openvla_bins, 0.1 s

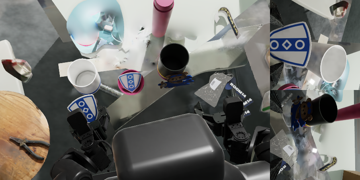R 261 24 1147, -13 -56 82, 98 -17 4, 94. L -168 79 1188, -23 -44 87, 88 -47 -1, 79. Camera 1275, 0 -20 -98

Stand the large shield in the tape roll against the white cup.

128 128 128 128 128 128 255 128 122 129 139 123 134 169
